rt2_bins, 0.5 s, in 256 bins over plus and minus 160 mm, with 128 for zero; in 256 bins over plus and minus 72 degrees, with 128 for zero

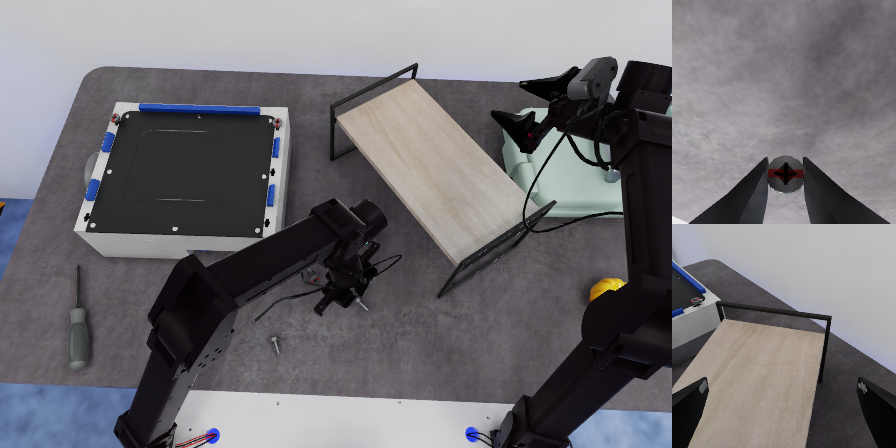R 507 -291 307, 62 70 -35, 74 -67 -3, 88. L 253 -43 42, -21 -22 -95, 76 -65 -2, 20. Camera -6 6 861, 45 -1 -89, 0 -100 1

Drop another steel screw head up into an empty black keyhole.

0 128 128 128 128 128 128 0 148 208 185 146 109 140 255
